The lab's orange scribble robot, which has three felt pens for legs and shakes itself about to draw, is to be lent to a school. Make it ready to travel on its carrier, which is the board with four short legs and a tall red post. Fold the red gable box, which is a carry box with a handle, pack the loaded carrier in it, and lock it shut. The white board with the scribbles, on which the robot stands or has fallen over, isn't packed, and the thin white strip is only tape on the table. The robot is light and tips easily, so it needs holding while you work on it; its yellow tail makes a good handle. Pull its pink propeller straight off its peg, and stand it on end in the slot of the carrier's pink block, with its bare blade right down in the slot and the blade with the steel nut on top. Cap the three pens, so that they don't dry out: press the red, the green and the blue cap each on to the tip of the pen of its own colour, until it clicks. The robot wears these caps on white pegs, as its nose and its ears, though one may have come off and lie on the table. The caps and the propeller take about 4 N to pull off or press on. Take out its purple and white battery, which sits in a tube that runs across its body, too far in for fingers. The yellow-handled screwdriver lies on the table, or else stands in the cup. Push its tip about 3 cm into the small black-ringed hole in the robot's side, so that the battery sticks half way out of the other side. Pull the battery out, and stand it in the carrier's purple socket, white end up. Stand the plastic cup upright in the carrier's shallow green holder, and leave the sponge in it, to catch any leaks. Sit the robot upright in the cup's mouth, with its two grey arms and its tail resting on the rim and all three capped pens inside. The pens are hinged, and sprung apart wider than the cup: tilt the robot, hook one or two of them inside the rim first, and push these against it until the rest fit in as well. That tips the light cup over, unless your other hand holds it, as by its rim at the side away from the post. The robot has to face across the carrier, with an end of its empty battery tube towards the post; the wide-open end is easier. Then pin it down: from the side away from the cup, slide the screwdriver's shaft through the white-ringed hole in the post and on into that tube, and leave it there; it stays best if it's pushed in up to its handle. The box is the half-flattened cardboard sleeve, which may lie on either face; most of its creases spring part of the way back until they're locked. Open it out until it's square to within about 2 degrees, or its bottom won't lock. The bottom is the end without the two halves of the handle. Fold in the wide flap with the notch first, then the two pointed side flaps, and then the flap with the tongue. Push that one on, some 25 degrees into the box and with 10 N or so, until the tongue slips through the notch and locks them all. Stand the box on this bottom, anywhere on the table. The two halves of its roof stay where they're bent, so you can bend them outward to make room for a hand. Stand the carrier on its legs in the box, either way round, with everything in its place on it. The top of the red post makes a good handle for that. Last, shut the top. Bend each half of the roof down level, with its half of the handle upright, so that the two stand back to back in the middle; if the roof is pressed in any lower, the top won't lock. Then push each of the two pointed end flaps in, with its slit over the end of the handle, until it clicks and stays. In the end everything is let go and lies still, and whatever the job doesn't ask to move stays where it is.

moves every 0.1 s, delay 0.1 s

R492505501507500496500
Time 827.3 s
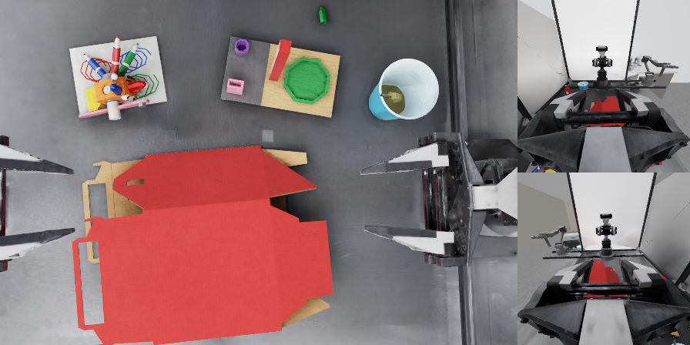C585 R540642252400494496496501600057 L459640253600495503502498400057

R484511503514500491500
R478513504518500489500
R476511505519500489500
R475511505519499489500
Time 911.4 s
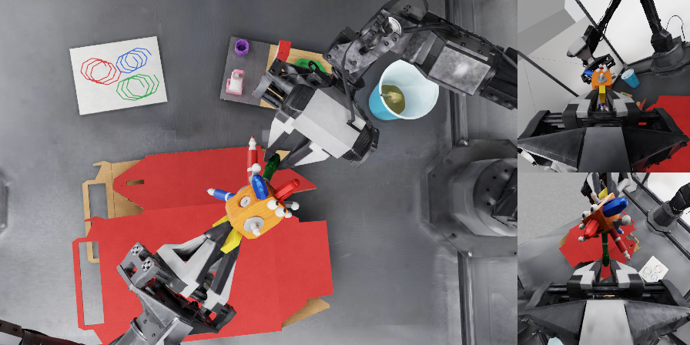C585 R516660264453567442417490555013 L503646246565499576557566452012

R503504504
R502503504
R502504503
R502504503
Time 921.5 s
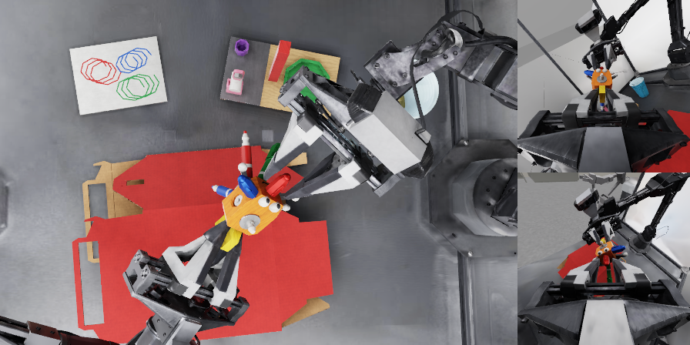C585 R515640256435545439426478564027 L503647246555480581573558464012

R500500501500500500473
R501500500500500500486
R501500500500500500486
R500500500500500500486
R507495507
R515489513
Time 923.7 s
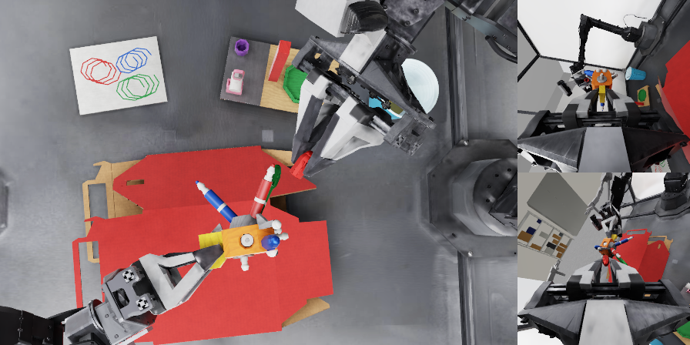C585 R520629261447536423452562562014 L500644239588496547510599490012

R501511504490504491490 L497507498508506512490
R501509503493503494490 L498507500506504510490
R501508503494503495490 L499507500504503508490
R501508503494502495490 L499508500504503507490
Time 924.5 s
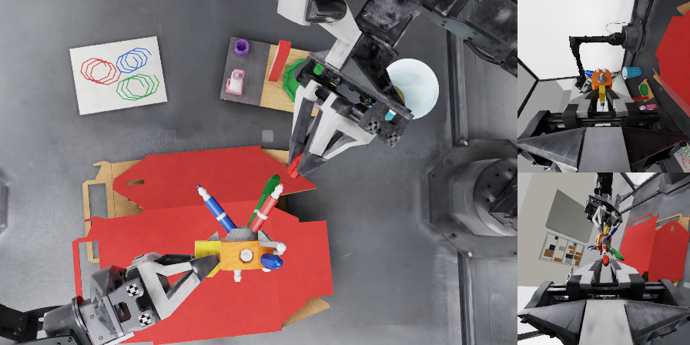C585 R520637261448530420468580551014 L498643237593507537490599505012

R501502503 L499508500502501504490
R501500503 L500509501
R501499502 L500508501
R501499502 L500508502
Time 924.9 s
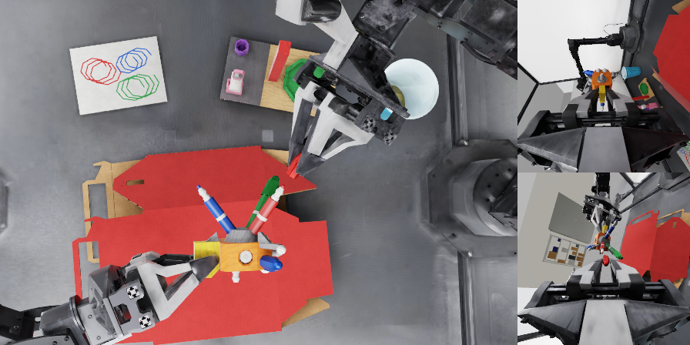C585 R520638261448529420471582549014 L498643237593509536488599506012

R501498502 L500508501
R501498502 L500508501
R501498502 L501508501
R501498502 L501508501
R501498502 L501508501
R501498502 L500508501
R501499502 L500508500
L500507500
L500507500
L500507500
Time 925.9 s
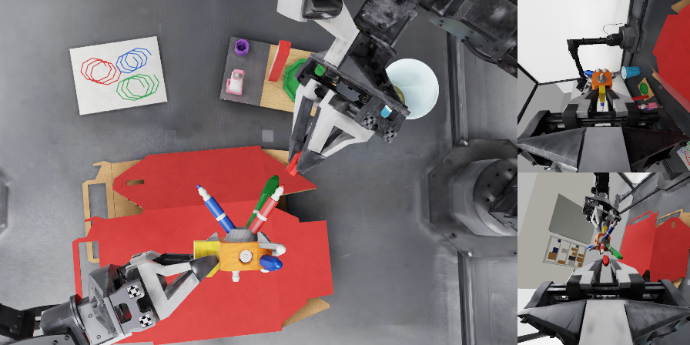C585 R520638262447529420471582549014 L498643237593509536488599507012

L500507500
L501507500
L500506500
L500507500
L500507500
L500507500
L500507500
L500507500
L501505500
L501505500
L501504500
L501504500
R498499498 L501504500
R497499496 L501504500
R496498495 L501504500
R495498493 L501504500
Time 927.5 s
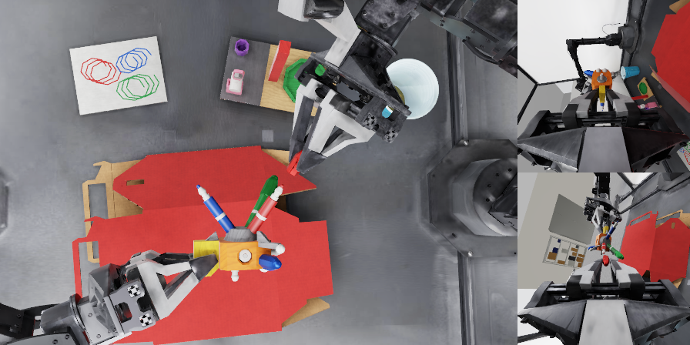C585 R520637262447528420471582549014 L498644237593510536487599507012

R497498494 L501503500
R498499496 L501503500
R498499498 L501502500
R499499498 L501502500
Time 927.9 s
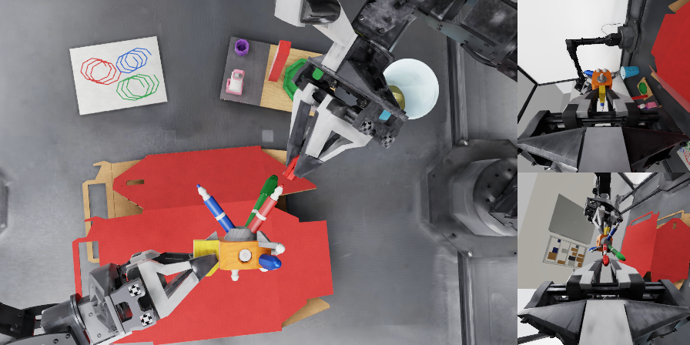C585 R519637261447528420471582549014 L498644237593510536487599507012

R499499498 L501502500
R499499498
R499499498
R499499498
R499499498
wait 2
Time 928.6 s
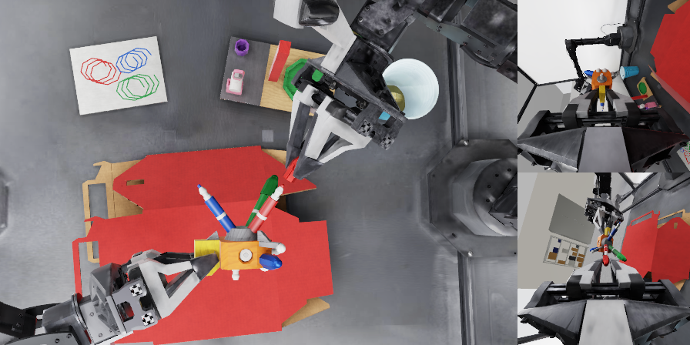C585 R519637260447528420471582549014 L498645237593510536486599507012

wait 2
R498499499500501501490
R498500498
R498500496
R498502496
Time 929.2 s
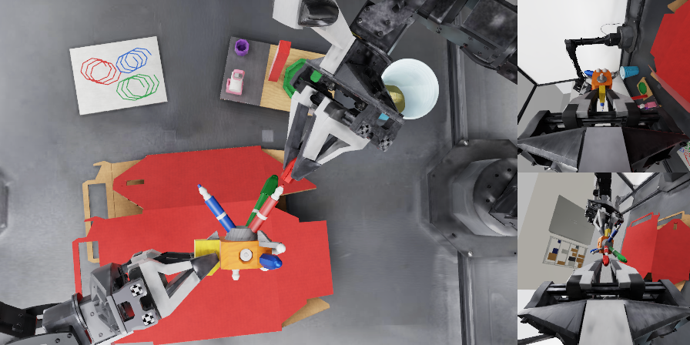C585 R518637260446528421471582549014 L498645237593511536486599507012

R498504496
R498505495
R497505494
R497506493
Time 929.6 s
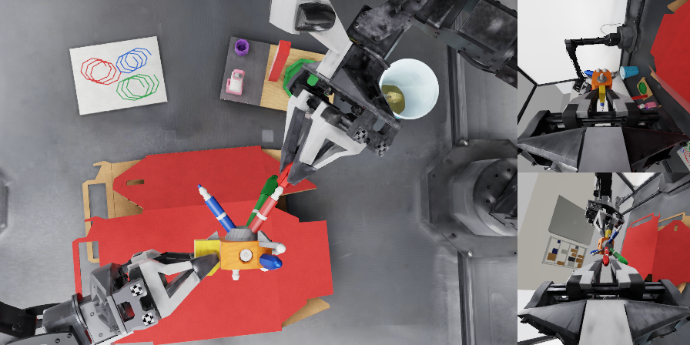C585 R517637259446528421471582549014 L498645237593511536486599507012

R496506491
R496506488
R498506489 L500499503
R497506488 L500499505
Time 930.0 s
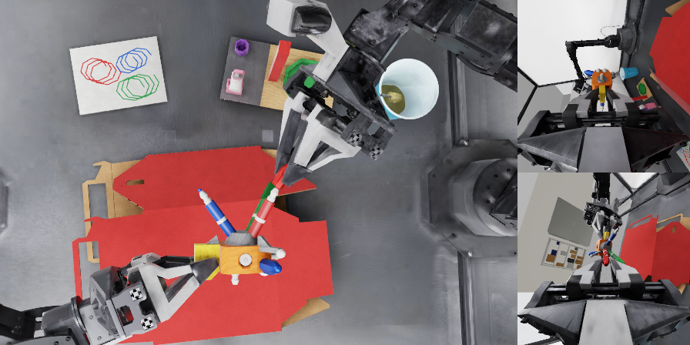C585 R516638258444528422471582550014 L498645236593511535486599507012

R497506486 L500500505
R498505485 L500499505
R497506484499497499490 L500499506
R497506482499497499490 L501500507
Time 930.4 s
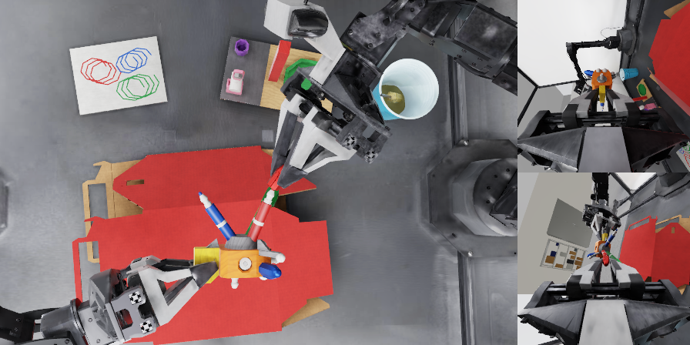C585 R514638258443529423472581551014 L498645235593511534486599507012

R498505483499497499490 L501500508
R500505484499496499490 L501499510500497500490
R501504485499496499490 L501499511500496500490
R501504485499496499490 L501499512499496500490
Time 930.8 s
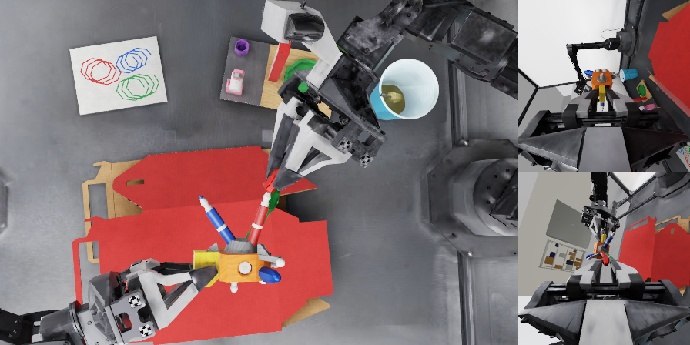C585 R513639257442529424473581551014 L498645234594511533486599508012

R501504485499496499490 L501499511499497499490
R501504485499496499490 L501499512499497499490
R501504485499496499490 L501498512499496499490
R502503486499496499490 L501499512500496500490
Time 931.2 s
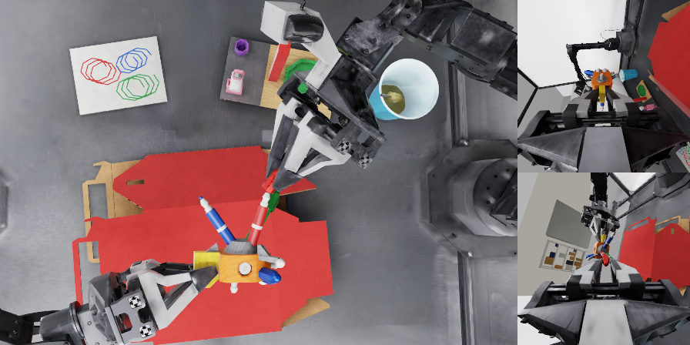C585 R513639257442529424473581551014 L498645234594511533486599507012

R502503486499496499490 L501499512500496500490
R506501491499495499490 L501499512500496499490
R509499497499496499490 L501499512500497499490
R512498503499496499490 L501497512500497499490
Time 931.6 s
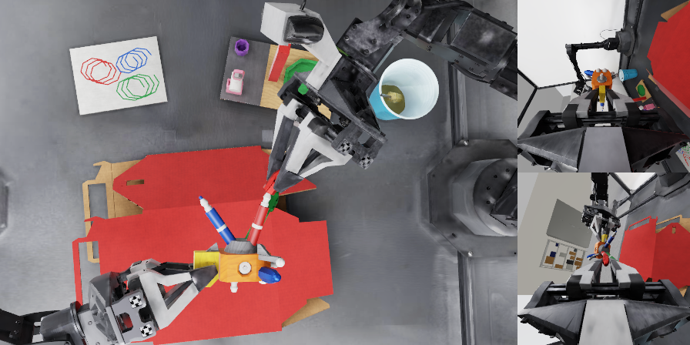C585 R514638257444528423472582550014 L498646234593511534485599507012

R512497510 L501497509
R512497515 L500497507
R511496518 L500497502
R512487515504504498490 L498496500505502501490
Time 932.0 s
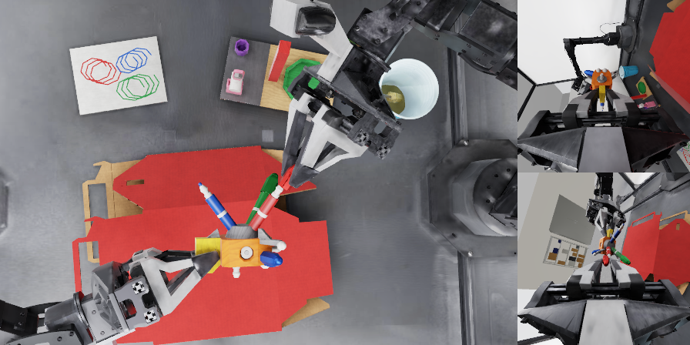C585 R518637259447528420470582549014 L498646238592511537485599507012

R512477511507507496490 L497495502510503503490
R512471501511511494490 L495494505515505504490
R512471495513514493490 L493493508518506505490
R510478489514515494490 L492493508519507506490
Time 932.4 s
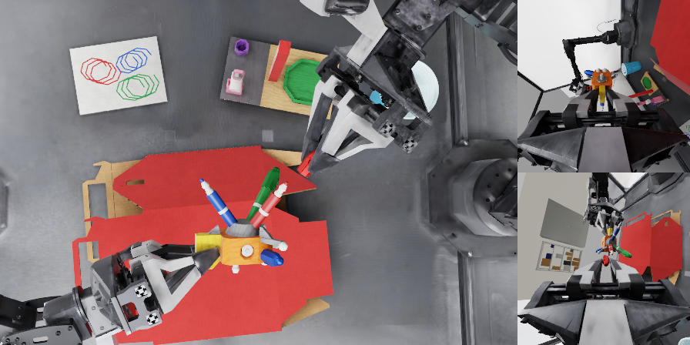C585 R522629261441538429482580557014 L498645240593511535481596521012

R509485487514515494490 L492494508519507507490
R508493487513516496490 L492494507519507507490
R507497488513516498490 L492494508520507506490
R506504491512516499490 L492495507520507506490
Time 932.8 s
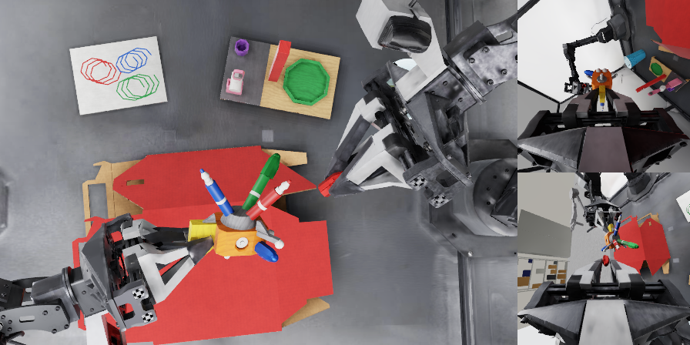C585 R526622255432551448498570571014 L496643243594511531475585546012

R504510493511516499490 L492495508520507506490
R502513496511515500490 L492496507520507507490
R500513498511514501490 L492496507520507507490
R496512501510513503490 L492496507519507507490
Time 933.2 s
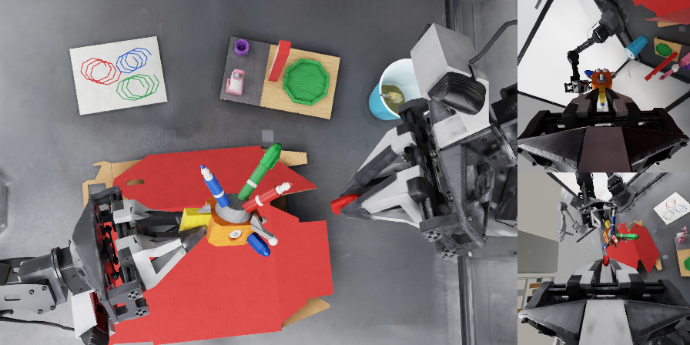C585 R529623251423555468512562578014 L494641247596512527472567569012

R493512503509512503490 L492496507519507507490
R490510505508512503490 L492497507519507507490
R487508507507512503490 L492497507518506507490
R489508507506508501490 L494499503511504505490
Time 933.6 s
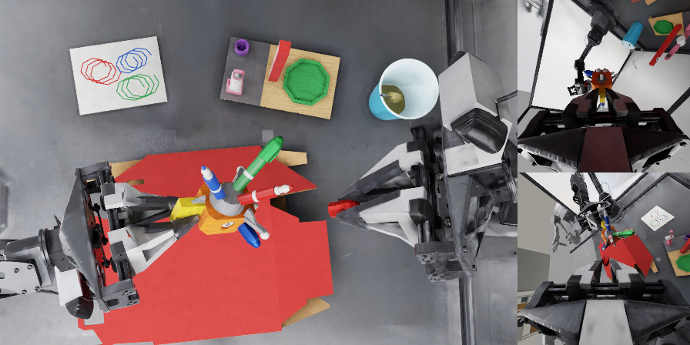C585 R528623250417553484521557580014 L492639251596515523473544585012

R489507507505506500490 L496500501507503503490
R489508508504506499490 L497501499506504503490
R487507508503506499490 L496499500507504503490
R486506507503505499490 L496499501507503503490
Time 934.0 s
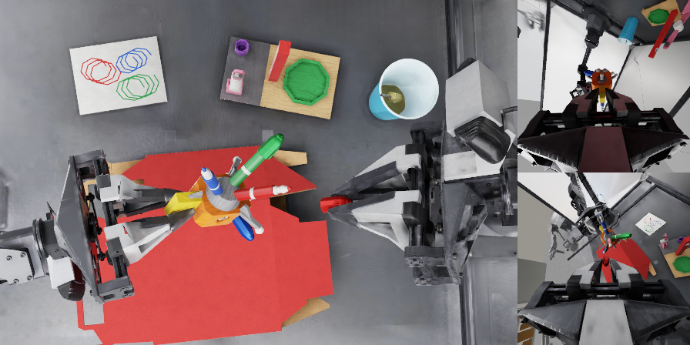C585 R526623251415551492526555579014 L491639253596517522474533591012

R486504508503505500490 L496499500507503503490
R488502507503504500490 L497499499505503502490
R491501505503503500490 L498498498
R493501504 L498499497
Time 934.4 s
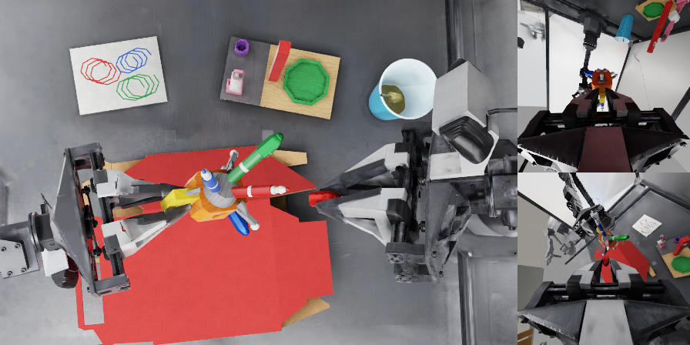C585 R523624253415552497530555578014 L490639254596518521475525594012

R494502503 L499499496
R494502503 L499499496
R494502503 L499500496
R493503503 L499500496
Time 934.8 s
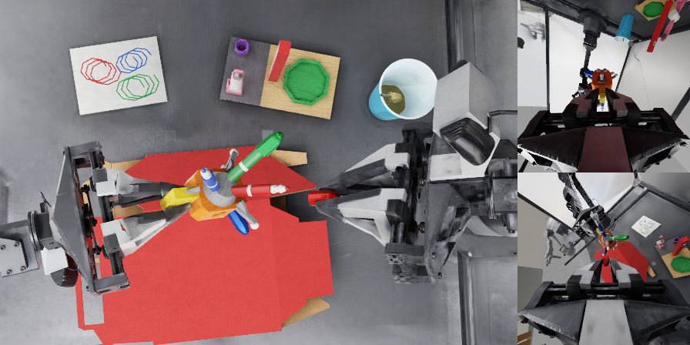C585 R523624253414552498531554578014 L490638254596518521475524594012

R494502503 L499500496
R494502503 L499500496
R494502503 L499500496
R494502503 L499500496
R494502503 L499500497
R495501502 L499501498
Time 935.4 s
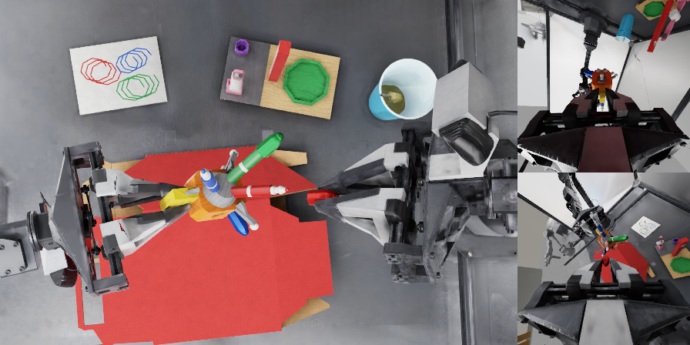C585 R523624253414552498531554579014 L490638254596518521475524594012

R497500502 L499501498
L499501498
L499501498
L500501498
L500502498
L500501498
L500502498
L500502498
L500502498
L500502498
L500502498
L500502498
L500502498
L500501498
hold
R499501501499499501490
R497501503499499503490
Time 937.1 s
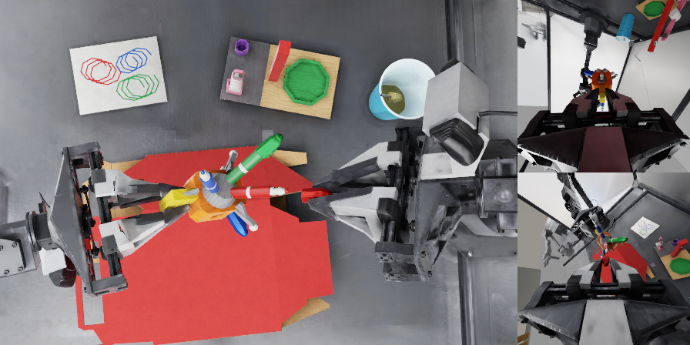C585 R521624253414552499531553579014 L490638254596518520476524594012

R496503504499499503490
R497506502
R498508500
R498508499
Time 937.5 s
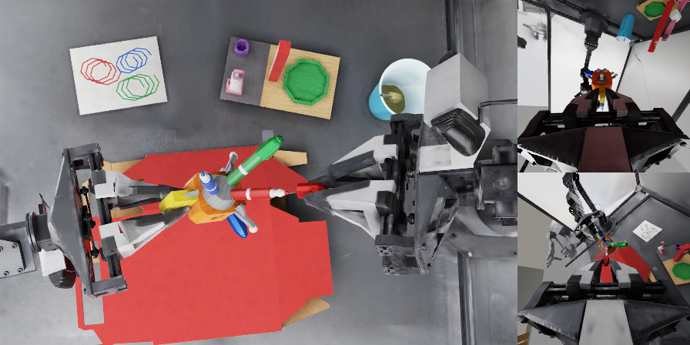C585 R520623255412548498528554579014 L490638253596518520476524594012

R497509499
R497509499
R499508499
R500507499
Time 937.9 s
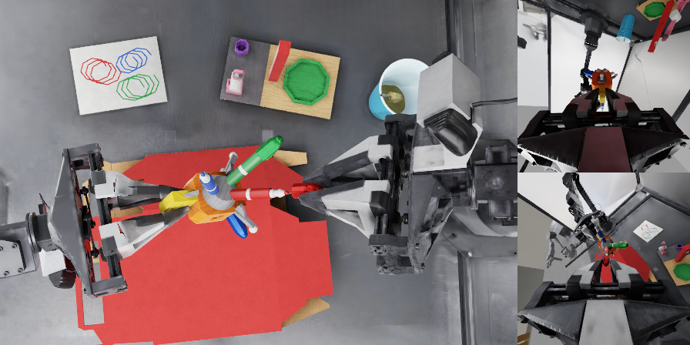C585 R519624255412548497528555579014 L490638253596518520476524594012

R500507499
R500507499
R501506499
R501506499
R501506499
R501506499
R501506499
R500505499
R500503500
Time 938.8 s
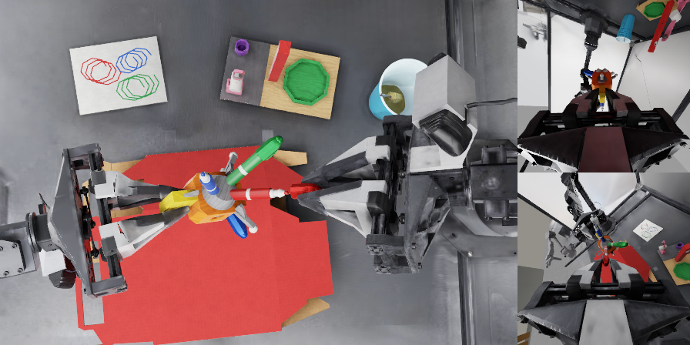C585 R519625255413549497528555579014 L490638253596518520476524594012

hold
hold
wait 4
R500502500500500501490
R500502499
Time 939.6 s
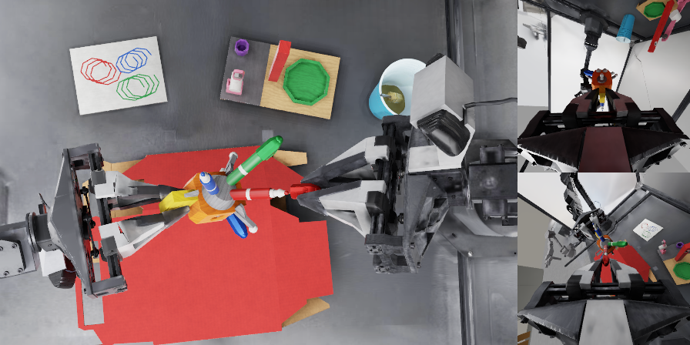C585 R519626255413549497528555579014 L490638253596518520476524594012

R500501499
R500500499500501501490
R499500499
R499500498
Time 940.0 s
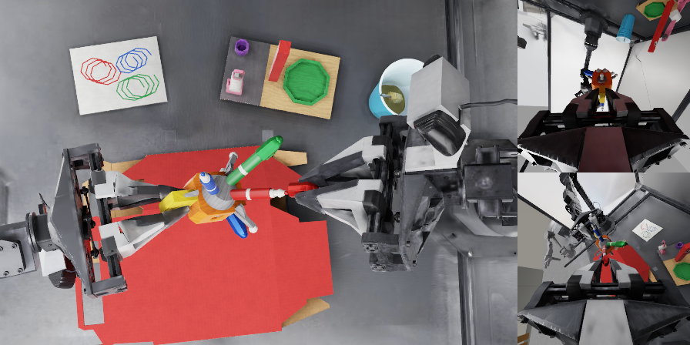C585 R518627255413549498529554579014 L490638253596518520476524594012

R498501497
R498501497
R497501497
R497501497
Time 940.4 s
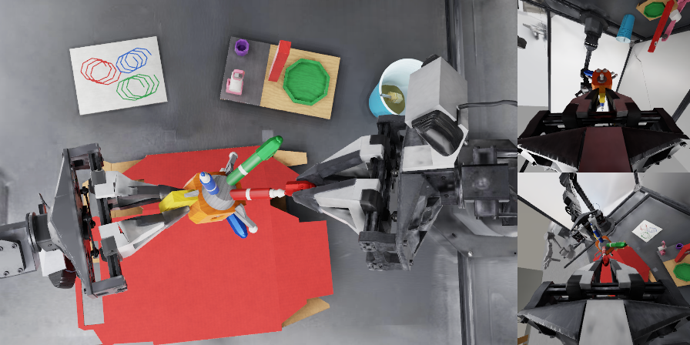C585 R518627255412548499529554579014 L490638253596518520476524594012

R498501497
R499500497
R500499498
R500499498
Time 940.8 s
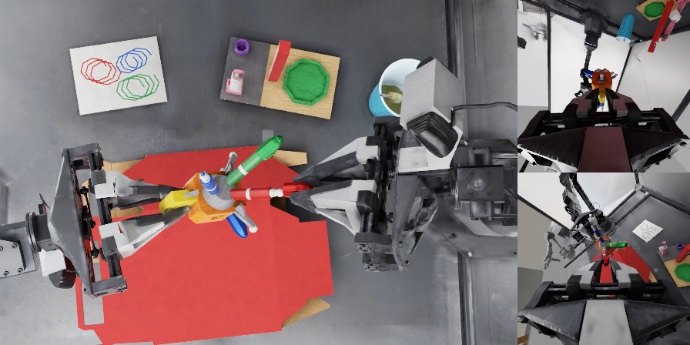C585 R517627255412548498529554579014 L490638253596518520476524594012

R500499497
R500499498
R500499497
R500499497
R500499497
R500499498
R500499498
R500499498
R500499498
R500499498
R500499498
R500499498
R500499498
R500499498
R500499498
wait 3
R498500499
R497500498
R496500498
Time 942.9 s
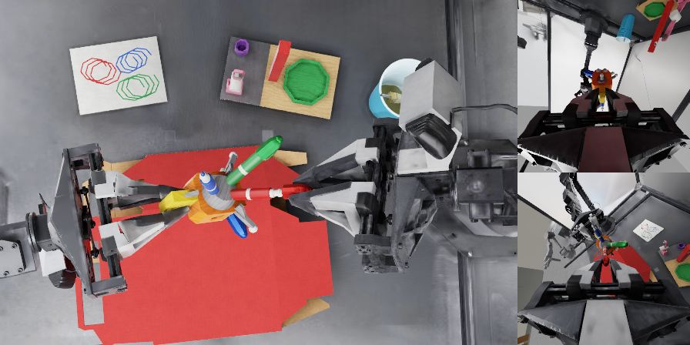C585 R517628254412548498528555579014 L490638253596518520476524594012

R496500499
R494501500
R493502500
R493502500
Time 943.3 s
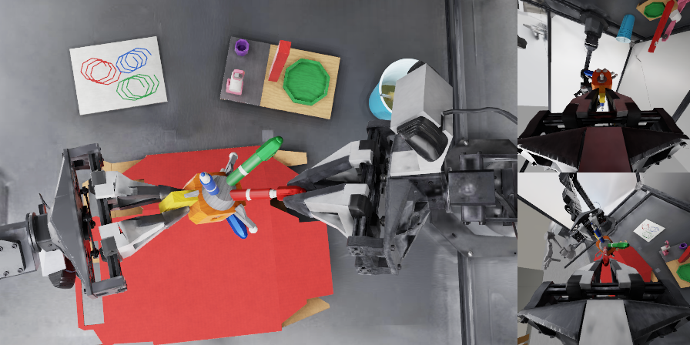C585 R515628254412548498528555579014 L490638253596518520476524594012

R493501500
R493502500
R492502500
R495501500
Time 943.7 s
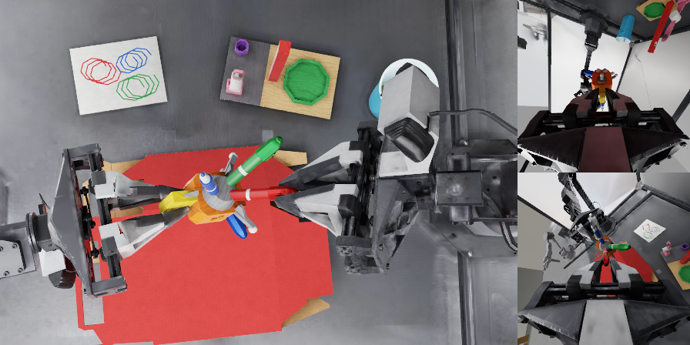C585 R514630254412548498529555579014 L490638253596518520476524594012

R495501500
R500500500 L500498500
L500498500
hold
L500498501
R500500500
R501500500
R501499500500500500514 L500498500
R501500500500500500514
R501499500500500500511 L500498500
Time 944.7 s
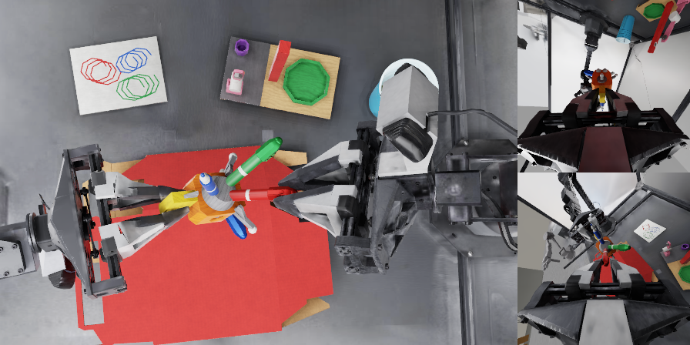C585 R514630254412548498529555579021 L490639253596518520476524594012

L500498500
hold
L500498501
hold
R514492500
R527484500
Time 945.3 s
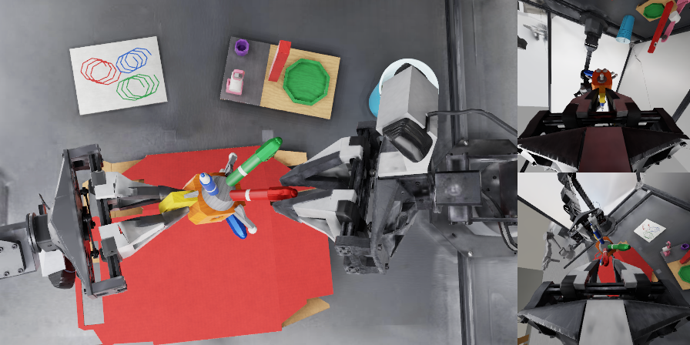C585 R514630254413549498529555579027 L490639253596518520476524594012

R523486501
R522488502498502501500 L503498506497497499490
R524488504496504501500 L504499512494494498490
R525492509495509501500 L508497521490490497490
